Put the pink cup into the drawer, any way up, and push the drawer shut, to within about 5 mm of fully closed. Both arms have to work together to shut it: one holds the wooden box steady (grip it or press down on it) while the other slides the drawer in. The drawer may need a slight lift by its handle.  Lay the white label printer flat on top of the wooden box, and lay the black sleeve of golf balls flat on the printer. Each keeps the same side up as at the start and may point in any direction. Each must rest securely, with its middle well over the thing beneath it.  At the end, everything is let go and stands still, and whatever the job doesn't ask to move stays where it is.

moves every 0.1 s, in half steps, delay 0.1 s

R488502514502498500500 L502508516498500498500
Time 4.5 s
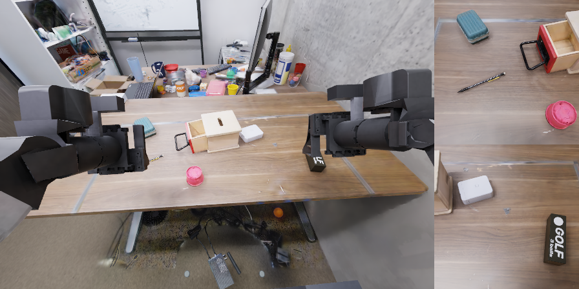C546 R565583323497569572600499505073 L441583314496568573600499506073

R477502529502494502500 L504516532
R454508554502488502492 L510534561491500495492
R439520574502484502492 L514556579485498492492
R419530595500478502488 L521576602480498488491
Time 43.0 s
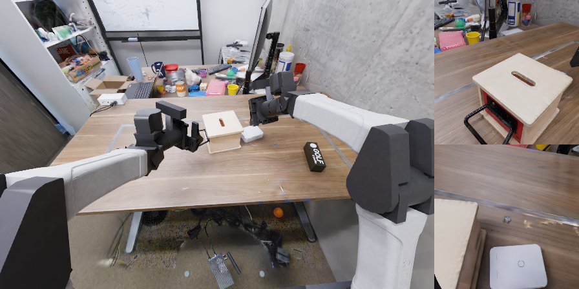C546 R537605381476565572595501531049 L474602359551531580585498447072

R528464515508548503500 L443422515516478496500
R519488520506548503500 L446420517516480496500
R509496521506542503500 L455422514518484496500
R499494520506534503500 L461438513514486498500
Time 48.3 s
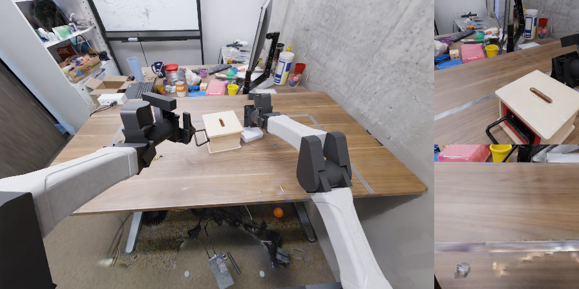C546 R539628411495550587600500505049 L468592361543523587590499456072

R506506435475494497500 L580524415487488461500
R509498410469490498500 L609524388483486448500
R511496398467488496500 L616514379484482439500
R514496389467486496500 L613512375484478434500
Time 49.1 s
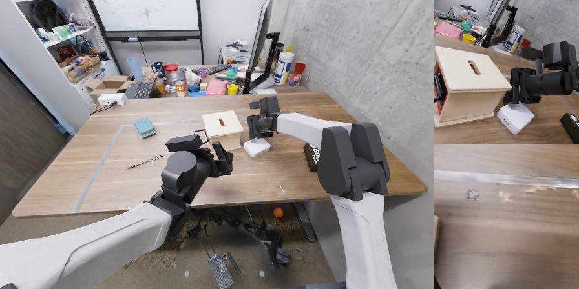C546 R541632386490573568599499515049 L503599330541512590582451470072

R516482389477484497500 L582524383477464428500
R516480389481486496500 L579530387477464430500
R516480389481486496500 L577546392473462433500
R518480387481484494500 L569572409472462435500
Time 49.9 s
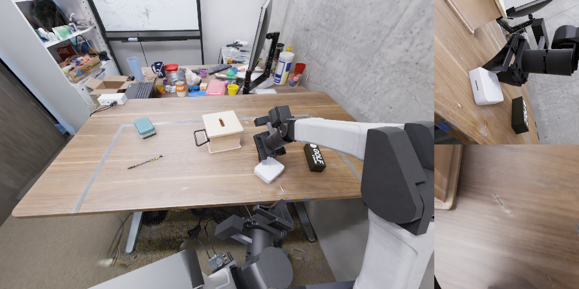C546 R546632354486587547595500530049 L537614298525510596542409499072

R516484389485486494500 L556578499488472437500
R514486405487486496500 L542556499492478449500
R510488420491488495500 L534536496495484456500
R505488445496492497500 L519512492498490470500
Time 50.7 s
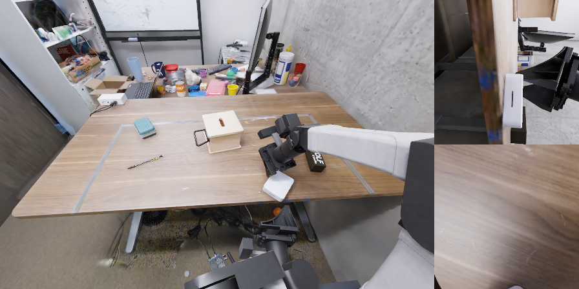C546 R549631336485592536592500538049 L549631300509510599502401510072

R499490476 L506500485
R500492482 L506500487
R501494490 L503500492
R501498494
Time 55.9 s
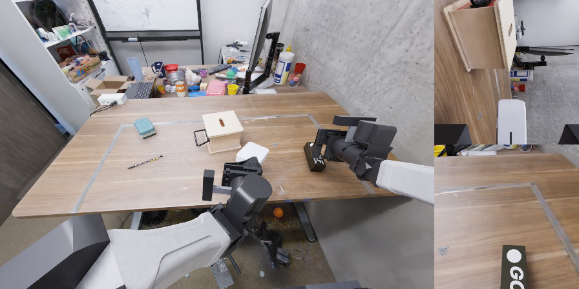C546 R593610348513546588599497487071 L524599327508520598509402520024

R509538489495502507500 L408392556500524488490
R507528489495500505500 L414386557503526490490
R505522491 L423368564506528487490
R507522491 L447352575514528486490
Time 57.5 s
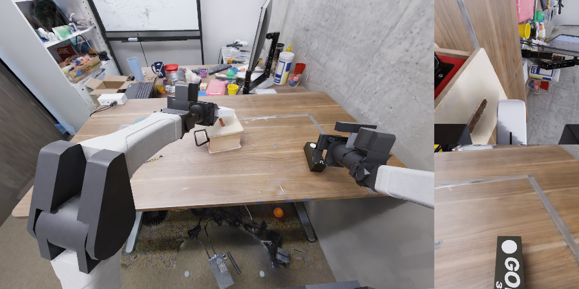C546 R595615347513547588599500485071 L497591379529547583514412545024

L513456523518504496490
L512442519518504496490
L510444519518502496490
L510444519518502496490
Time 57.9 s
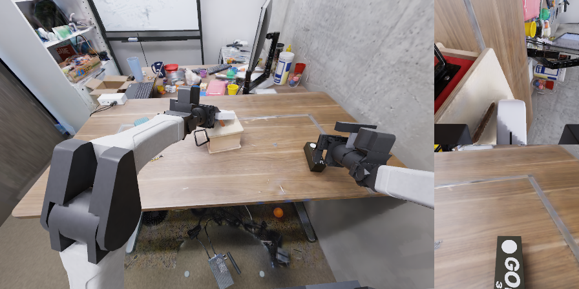C546 R595615347513547588599500485071 L498594380529548582515413546024

L508446519518502496490
L508454515516502496490
L507470507510502499490
L504488501
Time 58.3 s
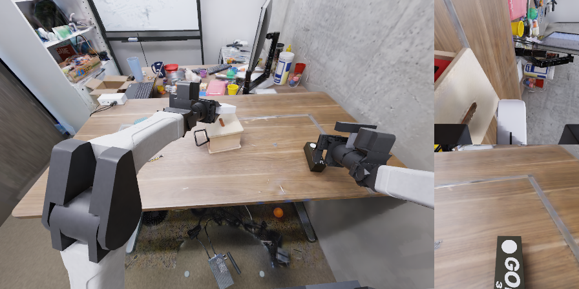C546 R595615347513547588599500485071 L499589382530543585514410541024

L502498500
hold
L502508500
L502518502
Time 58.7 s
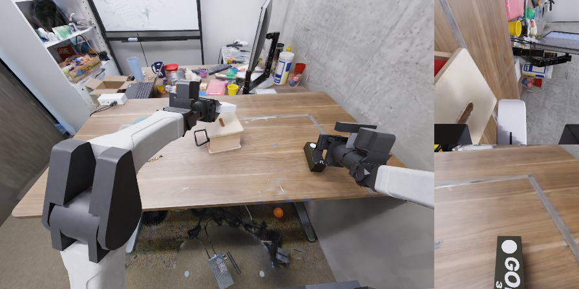C546 R595615347513547588599500485071 L499588383531542586514409539024

L502530500
L502550498
L501564494492500501490
L501578490488500501490
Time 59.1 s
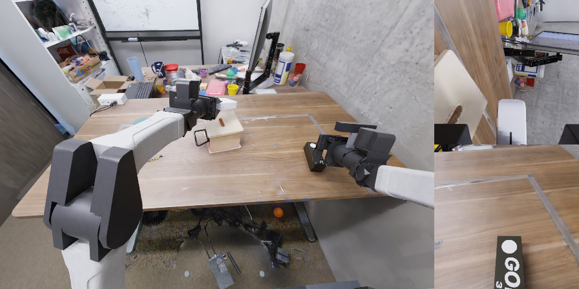C546 R595615347513547588599500485071 L499585385531536588513407534024

L500578488486500504490
L500568486486500504490
L500556486488500501540
L499546488490500501540
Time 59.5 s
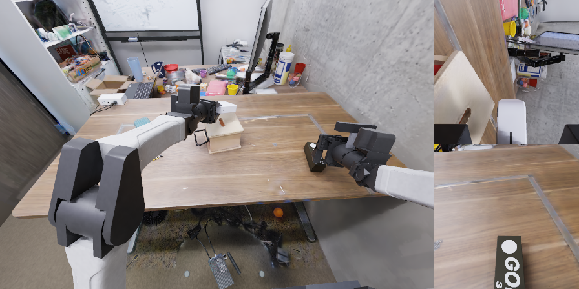C546 R595615347513547587599500485071 L499589385531537587513407535026

L498546486490500501540
L498550486488500503521
L499542488488500501500
L499524492494500501500
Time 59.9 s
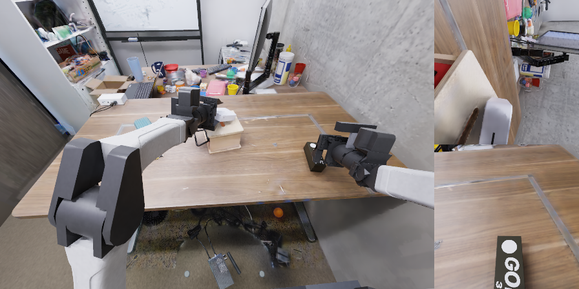C546 R595615347513547587599500485071 L499592384531539587513408536069

L501516496
L501512496
R501512510 L502504498494500503500
R504526520 L500504498488498503500
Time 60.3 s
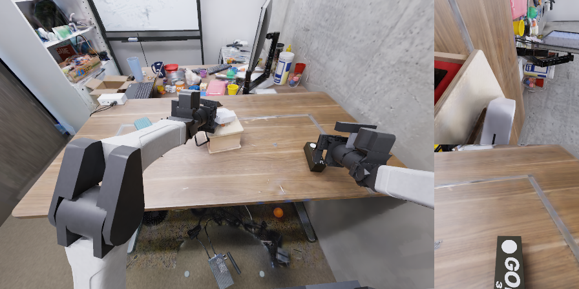C546 R595615347513546588599500485071 L499595383531541586514409539069

R505542528 L500498502485498506500
R506548533 L501478512489498505500
R505542542 L500474516489498507500
R508534547 L500476518489498507500
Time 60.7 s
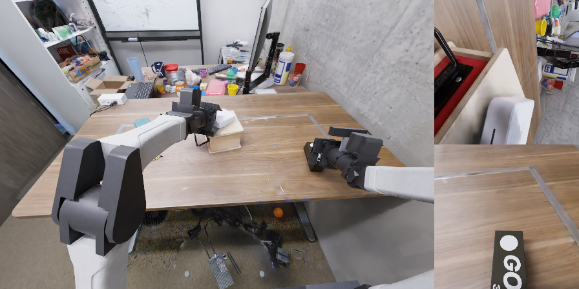C546 R595624350513548587599500485071 L498599380529554579517416552069

R506520552 L498474518491498507500
R507504556508500497500 L498474516491498507500
R506486546510500497500 L498474512493500509500
R503478538510500497500 L498472512495500509500
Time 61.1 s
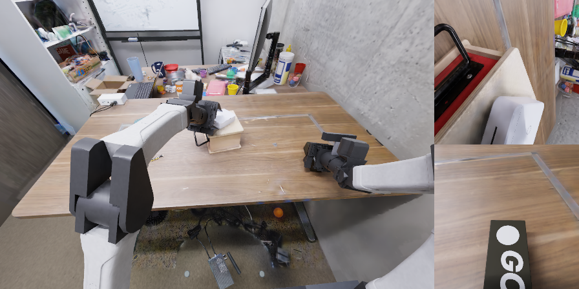C546 R597633353513550586599500485071 L498600380527566570520425563069

R501478528506500499500 L495470507501500506500
R501478526506500499500 L494470499506498503500
R501478526506500499500 L489470489508498503500
R499478524506498499500 L485470478508498503500
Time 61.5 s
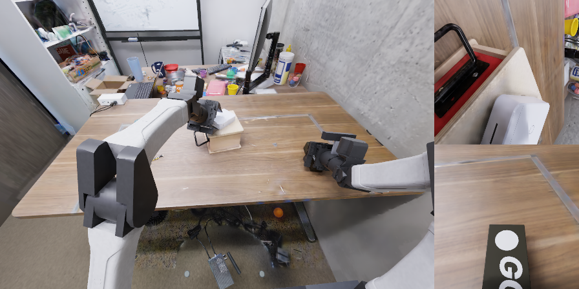C546 R597633354513549586599500485071 L498600379526570567522428566069

R500480518 L482466466506498503500
R500486512 L479464460506500503500
R497494506 L471458449506500503500
R496496502 L464454438506500503500
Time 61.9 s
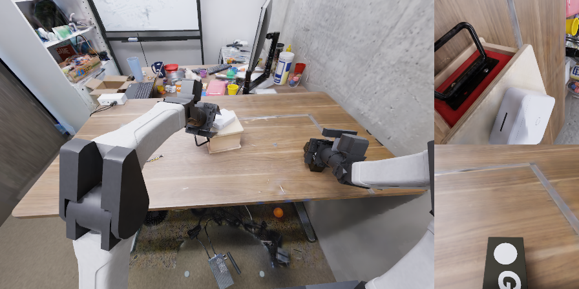C546 R598630357513547587599500485071 L497600375526569567521428566069

L441444415508498503500
L425434401510498503500
L413424386512500502500
L415416382514502500500
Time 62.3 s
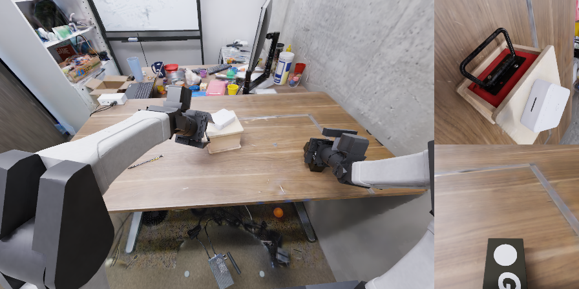C546 R598630357513547587599500485071 L488598359524571566522430568069

L426422388514504500500
L437436399510504501500
L454454421508504503500
L466468438506504501500
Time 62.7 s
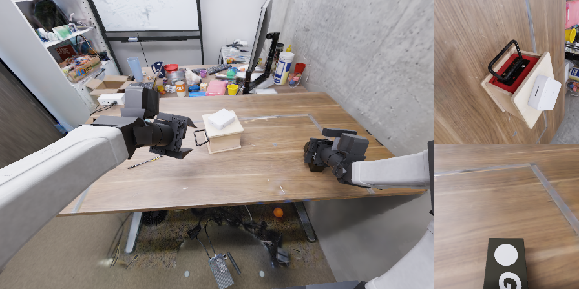C546 R597630357513547587599500485071 L476588341524568569520427565069

L479478464504504501500
L489484479
L495484489504504501500
L495486491504502501500
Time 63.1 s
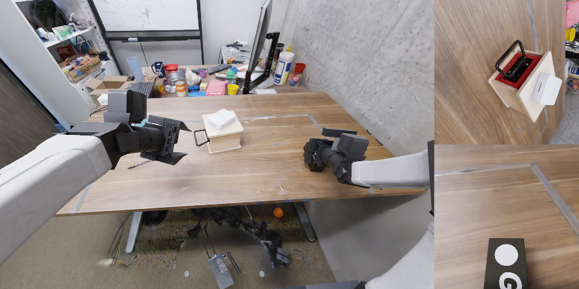C546 R597630357513547587599500485071 L473587336525568569521427565069

L493486491
L493484491
L493484493
L498488496
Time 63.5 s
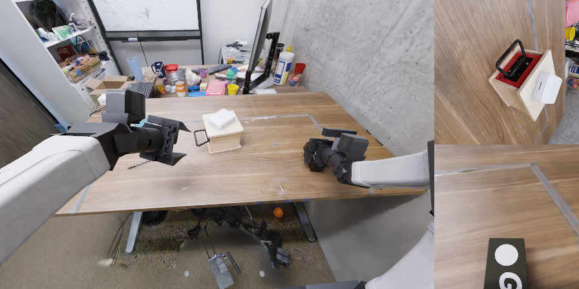C546 R597630357513547587599500485071 L473587336525568569522427565069

L498496498
hold
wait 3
R500500500500500500495
R500500500500500500495
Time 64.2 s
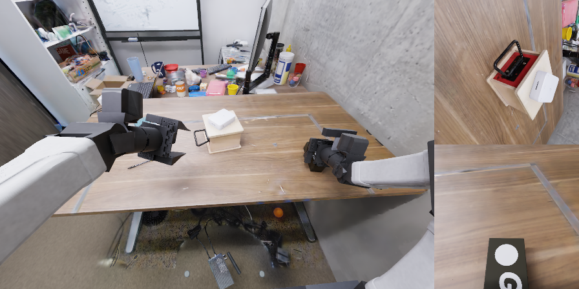C546 R597630357513547587599500485071 L472585335525567570522426563069

R500500500500500500495
R500500500500500500489
R500500500500500500489
R500500500500500500489
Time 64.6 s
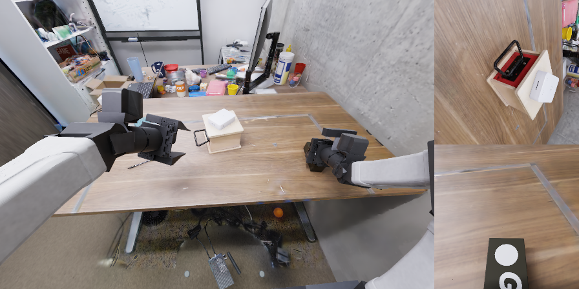C546 R597630357513547587599500485053 L472585335525567570522426563069

R500500500500500500489
R500500500500500500489
R502500500500500500489
R502500500500500500495
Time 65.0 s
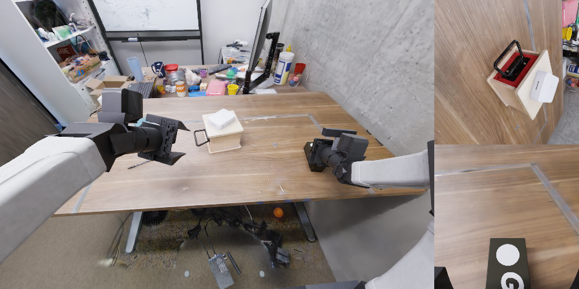C546 R597630357513547587599500485039 L472585335525567570522426563069

R502500500500500498489
R502500500500502498489
R502500500500502498495
R500500500500500500489
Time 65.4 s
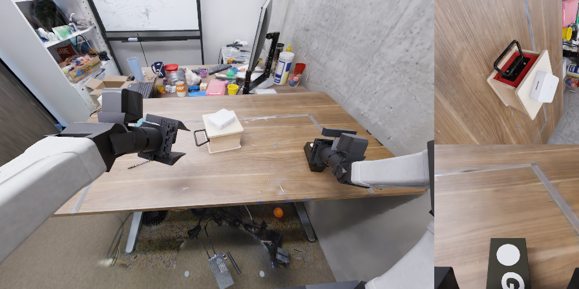C546 R597630357513547587599500485034 L472585335525567570522426563069

R502500500500500500495
R500500500500500500495
R498482500500500500495
R494466501500498500505
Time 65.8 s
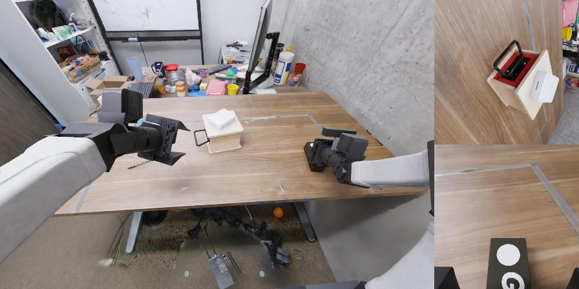C546 R597630357513547587599500485034 L472585335525567570522426563069

R486432504502496500500
R479398511506492497500
R463364525512490497500
R451334540520490496500
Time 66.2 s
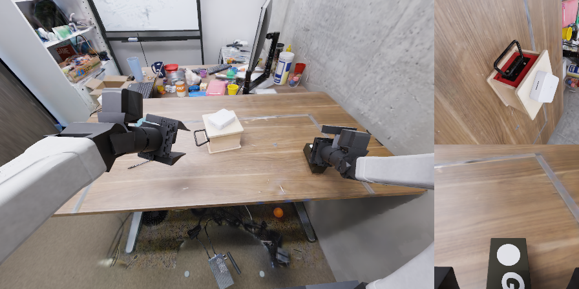C546 R594627355510555583599501487034 L472585335525567570522426563069

R426332552522488495500
R408344552518488498500
R393366550514490500500
R389380546514492500500
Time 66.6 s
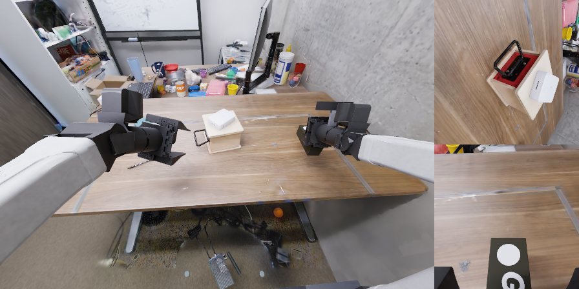C546 R581606361504552585600499496034 L472585335525567570522426563069

R389384546514494502500
R389388548512496502500
R388404552510496503500
R382428555506496503500
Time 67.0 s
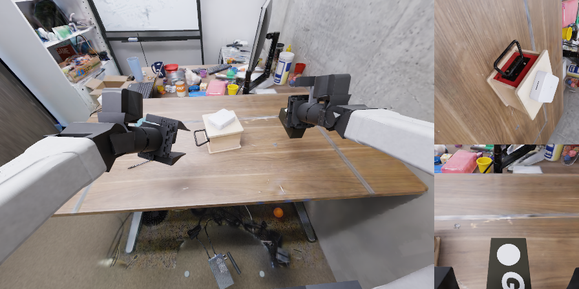C546 R560589367497549587600499504034 L472585335525567570522426563069

R376460554502496502500
R374476554502498502500
R370486555502498504500
R370492555504496503500
